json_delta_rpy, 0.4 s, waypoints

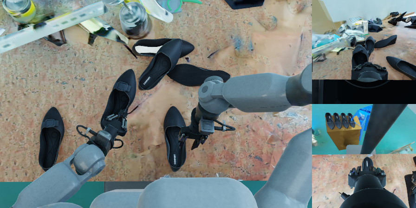R 223 -96 122, -41 20 -89, 9 98 17, 43. L 366 123 102, 71 -35 -61, -50 -86 -9, 6. Camera 118 15 1388, 20 0 -98, -1 -100 0

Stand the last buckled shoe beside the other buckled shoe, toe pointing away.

{"right": {"position": {"x": 0.1, "y": 0.2, "z": 0.1}, "rotation": {"roll": 0.0, "pitch": -0.1, "yaw": 0.0}, "grip": 0.49}, "left": {"position": {"x": -104.6, "y": 135.8, "z": -1.1}, "rotation": {"roll": 8.1, "pitch": 10.0, "yaw": 20.0}, "grip": 0.00}}
